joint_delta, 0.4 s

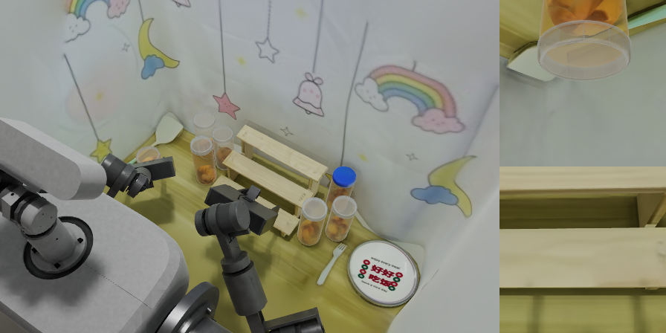R joints 126 -104 -132 -99 -18 103 40, 456 -53 151, 70 -3 -71, -4 -100 0, 94. L joints 70 99 115 113 45 -110 -46, 399 309 132, 50 50 -70, -71 70 0, 94. Camera -69 -349 1176, 49 31 -82, 52 -85 -1

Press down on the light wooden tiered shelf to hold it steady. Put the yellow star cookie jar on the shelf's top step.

R499517500546511448521500 L507470487467462541465499
